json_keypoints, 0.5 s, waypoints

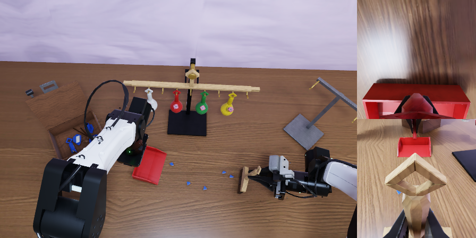R 285 -166 112, 22 94 -27, 97 -22 0, 14. L 354 190 56, 3 9 -100, 97 -22 1, 14. Camera 66 59 849, 47 -1 -88, 1 -100 2
{"right": {"points": [259.3, -279.2, 144.2, 268.7, -162.6, 112.4, 301.6, -170.2, 112.2]}, "left": {"points": [350.5, 179.1, 175.7, 370.5, 186.6, 56.4, 337.7, 194.1, 56.1]}}

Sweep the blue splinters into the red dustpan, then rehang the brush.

{"right": {"points": [259.4, -279.2, 144.6, 275.5, -164.5, 111.8, 295.0, -169.0, 111.7]}, "left": {"points": [355.2, 190.4, 166.3, 364.4, 191.7, 46.2, 344.9, 196.2, 46.5]}}
